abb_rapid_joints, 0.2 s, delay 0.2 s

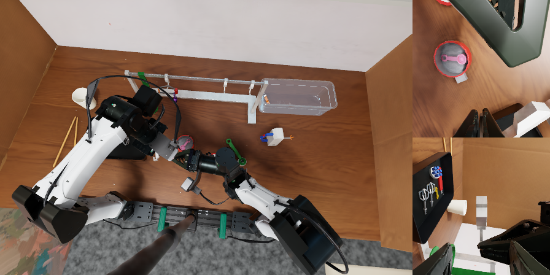R joints 46 78 20 51 -40 -100, 180 70 199, 11 99 -11, -9 12 99, 41. L joints -23 81 76 -80 14 95, 217 118 208, 1 -25 -97, -88 46 -13, 3. Camera 17 -44 871, 34 2 -94, 10 -100 1
T_ROB_R: MoveAbsJ [45.8,78.5,20.4,50.5,-39.8,-100.3], vmax, fine, tool0;
T_ROB_R: g_MoveTo 40.8;
T_ROB_L: MoveAbsJ [-23.0,81.2,75.8,-79.5,13.5,94.8], vmax, fine, tool0;
T_ROB_L: g_MoveTo 3.0;

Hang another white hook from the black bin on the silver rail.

T_ROB_R: MoveAbsJ [50.2,85.0,25.4,51.6,-35.5,-99.6], vmax, fine, tool0;
T_ROB_R: g_MoveTo 40.7;
T_ROB_L: g_MoveTo 0.0;
